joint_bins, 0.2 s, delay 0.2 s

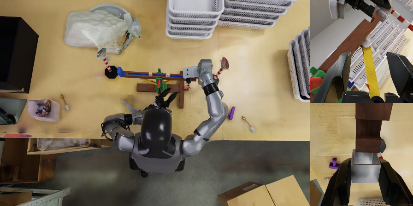R joints -133 -57 113 24 33 22 89, 332 -177 237, 1 -8 -100, 100 3 1, 30. L joints -43 39 -72 -20 18 12 43, 270 -47 192, 69 -62 37, -15 -63 -76, 46. Camera -48 9 1340, 21 2 -98, 10 -100 0

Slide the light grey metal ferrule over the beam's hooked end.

129 132 128 133 129 127 130 0 128 128 128 129 128 127 128 146
